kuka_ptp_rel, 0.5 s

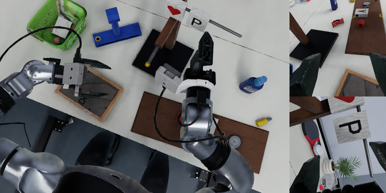R joints -64 -49 41 -30 -47 49 50, 384 -69 272, 96 25 -14, 14 1 99, 74. L joints -31 95 -44 -12 -64 -17 -45, 259 125 138, 31 -87 -37, -95 -27 -16, 63. Camera 133 -37 833, 18 7 -98, 37 -93 0

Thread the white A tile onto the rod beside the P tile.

R: PTP_REL {A1 5.46, A2 -7.21, A3 -10.11, A4 -2.13, A5 15.96, A6 -2.21, A7 11.72}
R: GRIP(74.7)
L: GRIP(64.2)
